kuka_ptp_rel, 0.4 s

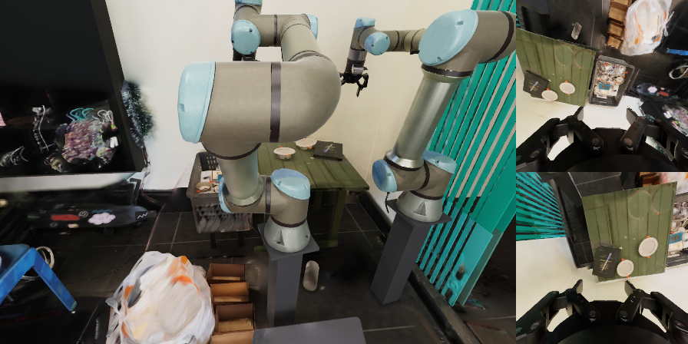R joints 82 -99 101 -107 -93 15, 499 -216 341, 24 -7 -97, 38 92 2, 88. L joints 73 -127 113 -103 -82 -15, 367 335 418, 48 0 -88, -2 100 -1, 88. Camera -581 531 603, 84 -23 -49, -26 -96 0

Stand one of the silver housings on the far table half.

R: PTP_REL {A1 -1.74, A2 -6.09, A3 -3.84, A4 6.62, A5 -0.71, A6 -4.10}
